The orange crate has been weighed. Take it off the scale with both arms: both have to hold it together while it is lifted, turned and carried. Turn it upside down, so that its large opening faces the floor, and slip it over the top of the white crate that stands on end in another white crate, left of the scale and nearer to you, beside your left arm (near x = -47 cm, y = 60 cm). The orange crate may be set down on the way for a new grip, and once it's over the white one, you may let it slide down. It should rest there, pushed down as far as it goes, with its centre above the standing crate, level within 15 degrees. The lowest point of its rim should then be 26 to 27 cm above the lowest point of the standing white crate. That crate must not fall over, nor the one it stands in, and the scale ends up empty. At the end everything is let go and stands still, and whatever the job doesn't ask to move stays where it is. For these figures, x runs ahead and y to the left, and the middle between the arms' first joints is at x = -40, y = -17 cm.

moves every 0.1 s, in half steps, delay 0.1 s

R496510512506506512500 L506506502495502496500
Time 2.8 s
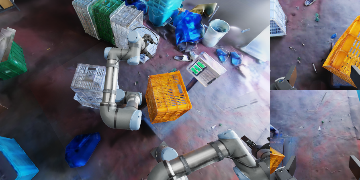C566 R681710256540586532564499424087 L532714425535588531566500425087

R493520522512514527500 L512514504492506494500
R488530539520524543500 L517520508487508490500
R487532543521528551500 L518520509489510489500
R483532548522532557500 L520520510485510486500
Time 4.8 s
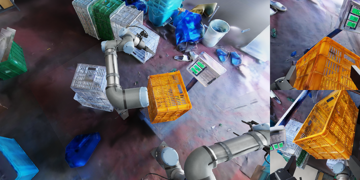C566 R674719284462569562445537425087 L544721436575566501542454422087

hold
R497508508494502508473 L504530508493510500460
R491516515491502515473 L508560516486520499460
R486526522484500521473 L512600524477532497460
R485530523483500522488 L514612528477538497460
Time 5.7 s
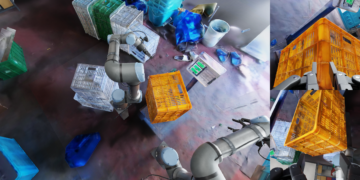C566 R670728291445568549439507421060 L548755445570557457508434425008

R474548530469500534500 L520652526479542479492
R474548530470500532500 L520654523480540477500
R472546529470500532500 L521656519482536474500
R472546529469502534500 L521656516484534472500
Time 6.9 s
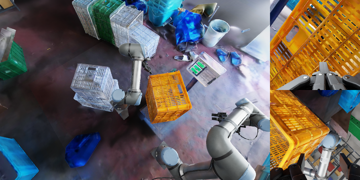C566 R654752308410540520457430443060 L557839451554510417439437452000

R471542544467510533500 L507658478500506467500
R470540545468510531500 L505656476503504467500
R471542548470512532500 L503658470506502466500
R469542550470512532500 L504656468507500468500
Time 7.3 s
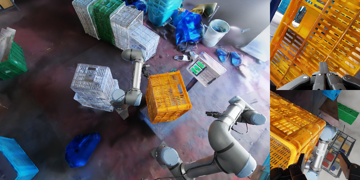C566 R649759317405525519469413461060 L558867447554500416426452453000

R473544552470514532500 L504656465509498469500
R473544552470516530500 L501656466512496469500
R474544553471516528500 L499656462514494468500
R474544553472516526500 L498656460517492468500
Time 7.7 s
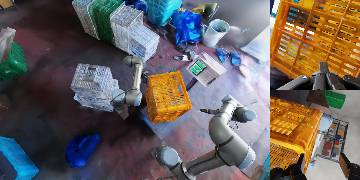C566 R644767326404511525484403481060 L558895441555496416419472448000

R478540551477514523500 L496644462519492469500
R479540547480514520500 L495634464519492472500
R480534543483512515500 L494612465517492478500
R478532539485512513500 L492596464516492482500
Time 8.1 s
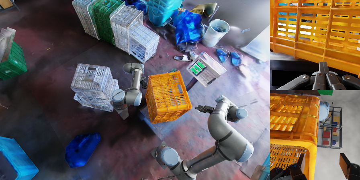C566 R641774335406502533496400495060 L558920435558495419419493442000

R479524534488508509500 L492568464510494490500
R479518527492504507500 L494550465508498493500
R486508515 L497524478
R494504505 L499510489
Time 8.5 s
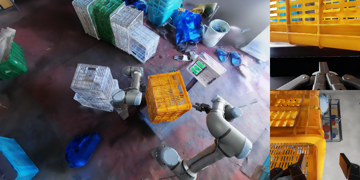C566 R637777340407500536500400500060 L557929429560497420420500440000

L499502494
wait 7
R486500505500496500495 L500500487500496500500
R475500509500494500495 L500500474500492500500
R459498514500488500495 L500498460500486500500
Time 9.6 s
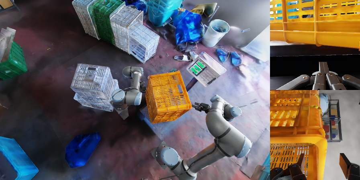C566 R635777341406500534501400500056 L556930426561496421421500439000

R456496514501486498500 L499496462500486500500
R449494517501484498500 L500496454500484500500
R451494518501486498500 L497498455502486501500
R453496515500488500500 L499496459502486501500
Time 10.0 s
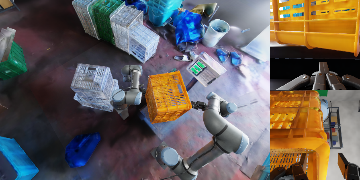C566 R627777344403500526500400500055 L556930417568496427427500432000

R460496512500488500500 L498496466502488501500
R470496510500490500500 L501498476500490500500
R475496509500492500500 L499498482501492498500
R486498505 L499498494
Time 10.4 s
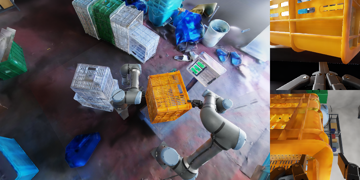C566 R621777346402500520500400500055 L556930411573497431431500427000

R494498501
L499500504
L501500506
L500500503
L500500503
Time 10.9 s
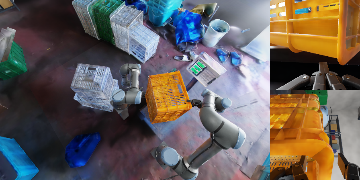C566 R620777346402500519500400500055 L556930410573496432432500427000

hold
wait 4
R500500500500500500460
R500500500500500500460
R500500500500500500460
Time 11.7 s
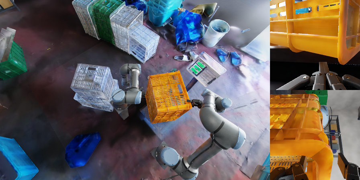C566 R620777346402500519500400500040 L556930410573496432432500427000

R500500500500500500460
R500500500500500500476
R500500500500500500482
R500500500500500500482
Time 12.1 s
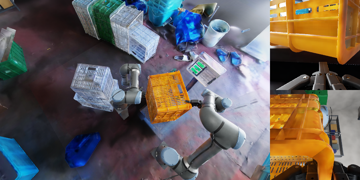C566 R620777346402500519500400500018 L556930410573496432432500427000

R500500500500500500482
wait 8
R500494497 L500492497
R498488493 L498484493
R495478486 L495472486
R495474481 L493468482
R490470470 L490464470499502502500
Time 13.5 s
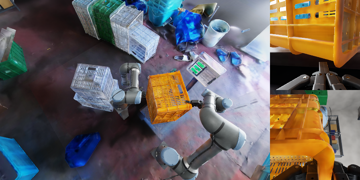C566 R620774344402500519500400500018 L555926409573497432432500427000

R488472463 L488466463
R483472449 L485466448499504502500
R482474441500502500490 L482468441499506502500
R479474429499504502490 L481466430499508502500
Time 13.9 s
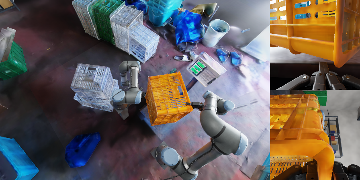C566 R617768335402500519500400500018 L553920401572497431431500428000

R480474424500506503490 L478466427498508503500
R481474413499508504490 L475462421498508503500
R482474405501508506490 L476460416496510505500
R484482397500512507490 L477464415497514508500
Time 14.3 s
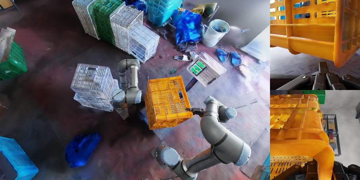C566 R614764320403497524503400501018 L549914388568498427427499432000

R487490392500514507490 L479470416498516509500
R494498392499520512490 L484472425499522512500
R500500394500522513490 L489468436497524513500
R509502416501526516490 L499464469498526516500
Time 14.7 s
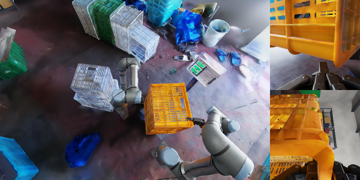C566 R612762301406491534509400500018 L546909375559502419419493441000

R515504431501526516490 L506462489498526516500
R525506454501526516490 L522462517501524516500
R529508462501526516490 L529464528503522515500
R530510465502526514490 L539464535503520515500
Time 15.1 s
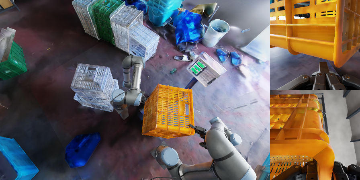C566 R616763290414483548518402497018 L548903376546508412413485453000

R529512462503526515490 L542464534503520515500
R530516458503526515490 L548464532503520515500
R530516455505526516490 L550464531506520515500
R528518451505526516490 L554464529506520515500
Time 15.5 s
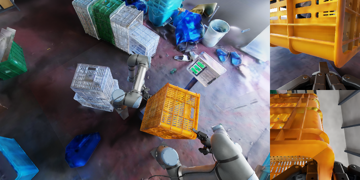C566 R621765283425474561526404491018 L557896383534515407409479464000

R525520448506526515490 L555464527507518513500
R522524441506526515490 L559464522507518513500
R519524439506526515490 L559464518509518512500
R517528435508526516490 L562464515510520513500
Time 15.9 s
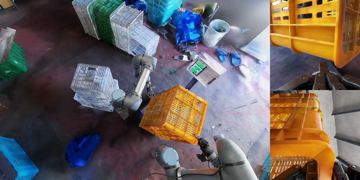C566 R626769272439465571532407482018 L567890388522522405408473473000

R516528434508526516490 L561464512510518513500
R512534429509526515490 L564462509512518514500
R509534426509524515490 L565462504512518514500
R508540420512524514490 L566460500515518514500
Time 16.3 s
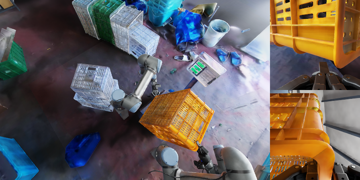C566 R628774260454456578537411472018 L578884390509530405407467481000

R508544418513522515490 L564460496515516514500
R518554428515518517490 L544456499516512515500
R527560442515510517490 L525454507516508515500
R517552498512502514490 L479462537513502513500
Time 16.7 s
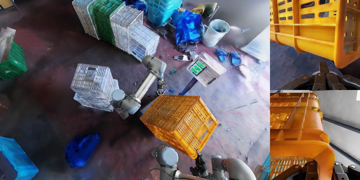C566 R631783247468446578541418460018 L587876391498540408409461485000

R497538543507496510490 L446474560507498510500
R478522584505492506490 L421486580502494507500
R476520587504492505490 L421488580502492507500
R472516589504492505490 L421490580502492504500
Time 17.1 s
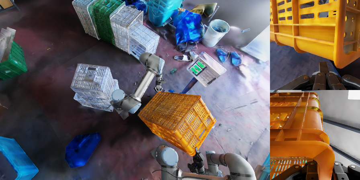C566 R629788257468441574546422458018 L576873404498543410412457481000

R471516591504492505490 L419490579501494506500
R469514592504492505490 L421490580501494506500
R471514594502492504490 L422490581501494506500
R472518589502492504490 L426494577502494504500
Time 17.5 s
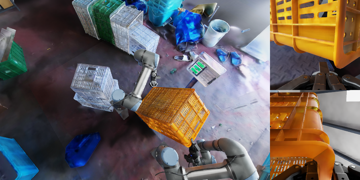C566 R624791274466438571550424458018 L562871419501545411414454477000

R474522586502492504490 L428498574500494503500
R477528579502492504490 L434502566502494504500
R481528574502492504490 L438502561501496506500
R487534563504494505490 L445506551501496506500
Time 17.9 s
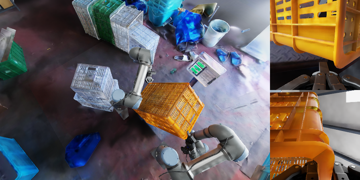C566 R620795288464437569554426460018 L550871432503546411416453473000

R491536558504494505490 L451508548501496506500
R500542540502496507490 L464510533501496506500
R504544528502496507490 L473512525502498507500
R509544512502498507490 L488514509501498506500
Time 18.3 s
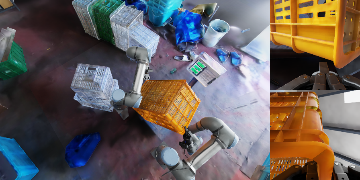C566 R619802296464434566557428460018 L542872440503548412418451470000

R509538505 L493518502
R507530498 L501518496500500503500
R504524498502500501490 L501516496
R501514498 L501510496
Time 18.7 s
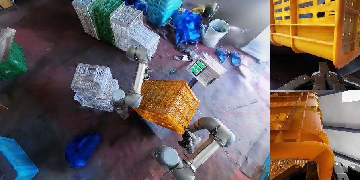C566 R620807297465433566559430460018 L542875441503549413419450469000

R501506498 L500506493
L500502493
L500502493
L501502496
L501502496
L501502496
L501502496
L501502496
L501502496
L501502496
L501502496
L501502496
L501502496
R496500505499500502490 L495504496498500503500
R494500508498498503490 L488506496
R492502514 L482512497495498504500
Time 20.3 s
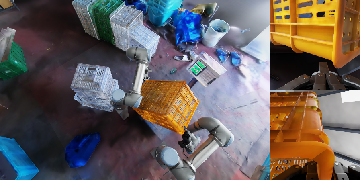C566 R620808297466433565559430459019 L541876441502549413420449470000

R492504514495498504490 L478514496493498502500
R492510514 L482520497494498501500
R493514510 L484520495496500502500
R494516508497498500490 L490520497
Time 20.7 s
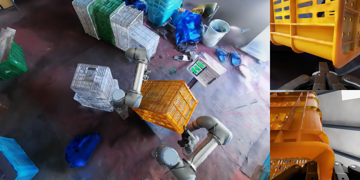C566 R619809299466433566561431461018 L538878441502547412420447470000

R496516505 L492518497
R498510503 L497512498
R499508502 L500506497
R500500500 L500500500
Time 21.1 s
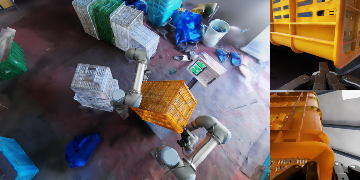C566 R619811300466434567561430462018 L537881441502546411421446471000

R500500500
hold
hold
hold
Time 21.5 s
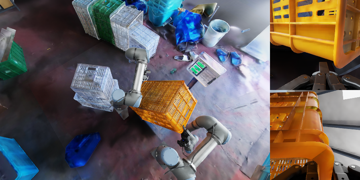C566 R619811300466434567561430463018 L537880440502546411421446471000

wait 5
R500500500500500500540
R500500500500500500540
R500500500500500500540
R500500500500500500540
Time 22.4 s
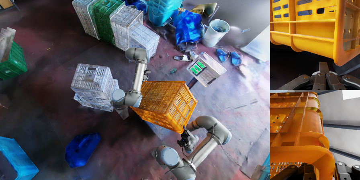C566 R619810299466434567561430462040 L537880440502546411421446471000

R500500500500500500540
R500500500500500500536
R500500500500500500524
R500500500500500500511
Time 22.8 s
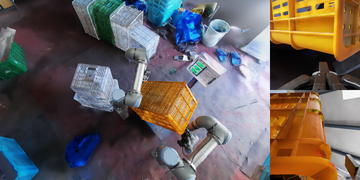C566 R619810299466434567561430462087 L537880440502546411421446471000

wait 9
L500500500500500503500
L500500500504500505500
R504508498498500496500 L504496498504500505500
R506514495496500492500 L508492496504500505500
